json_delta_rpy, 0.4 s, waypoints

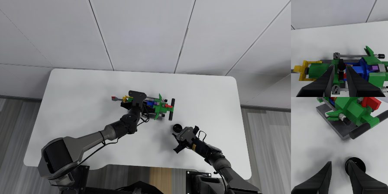R 224 -192 87, 51 54 -67, 73 -68 0, 29. L 363 -2 160, 70 -13 -70, -16 -99 2, 23. Camera 58 -45 958, 38 3 -92, 5 -100 -1

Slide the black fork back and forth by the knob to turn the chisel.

{"right": {"position": {"x": 0.2, "y": -0.3, "z": 0.0}, "rotation": {"roll": -0.1, "pitch": 0.0, "yaw": -0.1}, "grip": 0.30}, "left": {"position": {"x": -53.2, "y": 61.3, "z": -20.6}, "rotation": {"roll": -0.5, "pitch": 2.1, "yaw": -22.1}, "grip": 0.22}}
